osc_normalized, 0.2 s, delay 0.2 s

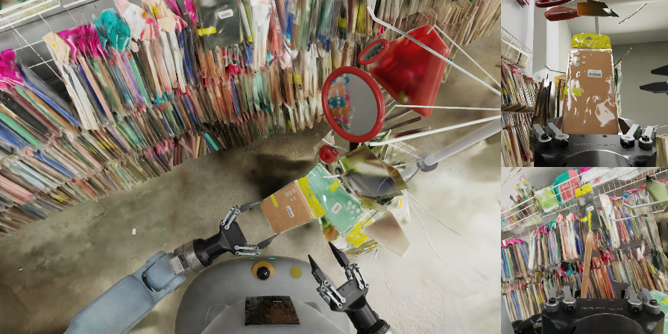R 187 -121 680, 87 50 -2, 46 -83 -32, 56. L 270 -19 614, 40 -88 26, -90 -43 -5, 82. Camera 187 30 1536, 22 -1 -98, -3 -100 0

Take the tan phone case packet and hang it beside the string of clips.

[0.005, 0.035, 0.003, 0.022, 0.002, 0.006, -0.07, 0.001, -0.009, -0.002, -0.033, -0.007, 0.019, -0.13]
